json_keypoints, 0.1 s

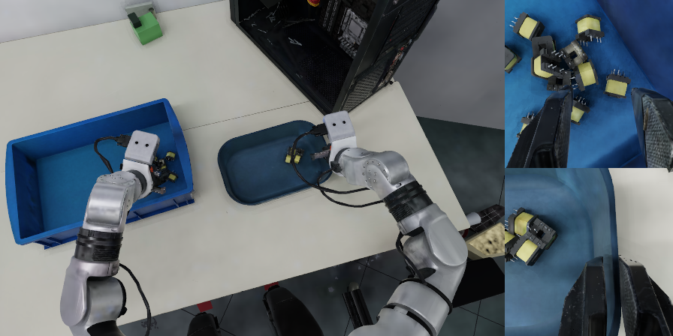R 383 -251 59, 57 0 -82, 1 -100 1, 5. L 421 117 78, 48 -27 -84, -48 -87 1, 33. Camera 118 -9 761, 35 -9 -93, -25 -97 0
{"right": {"points": [313.9, -250.9, 156.9, 382.6, -238.5, 58.5, 382.8, -263.4, 58.7]}, "left": {"points": [363.3, 149.1, 178.1, 407.8, 93.6, 77.9, 433.4, 139.7, 77.6]}}

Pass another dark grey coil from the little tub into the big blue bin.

{"right": {"points": [315.4, -241.4, 154.9, 382.5, -229.4, 55.7, 383.2, -249.4, 55.7]}, "left": {"points": [363.4, 149.1, 178.1, 407.7, 93.3, 78.0, 433.5, 139.9, 77.6]}}
